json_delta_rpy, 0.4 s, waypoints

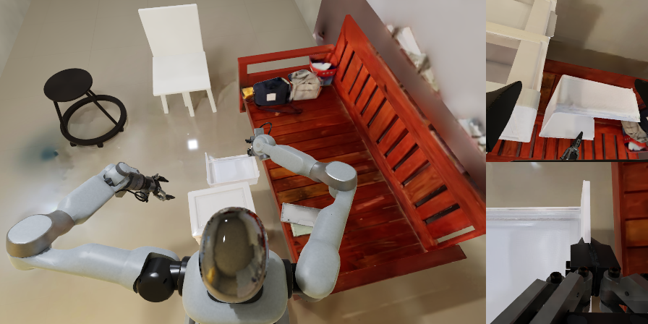R 656 -60 324, 40 12 -91, 19 -98 -5, 2. L 412 327 384, 21 -52 -83, 88 48 -8, 98. Camera -92 -18 1522, 50 1 -86, 3 -100 1

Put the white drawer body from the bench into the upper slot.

{"right": {"position": {"x": -33.5, "y": 80.0, "z": 22.7}, "rotation": {"roll": 0.8, "pitch": -2.9, "yaw": 0.9}, "grip": 0.00}, "left": {"position": {"x": -0.1, "y": 0.0, "z": -0.1}}}
